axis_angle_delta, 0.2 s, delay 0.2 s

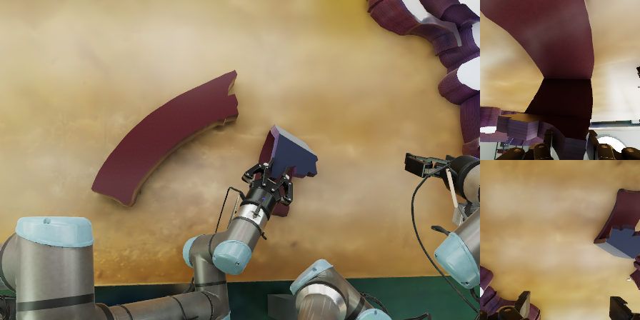R 375 -524 418, 48 1 -88, 0 100 2, 87. L 410 -267 157, 79 -46 -41, 50 86 -1, 40. Camera 147 -1 1236, 25 -15 -96, 0 -99 15

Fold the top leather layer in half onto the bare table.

right gripper: 8.8
left position: -6.1 3.6 -8.2; rotation: 0.66 -0.55 -0.51 0.5; gripper: 0.4
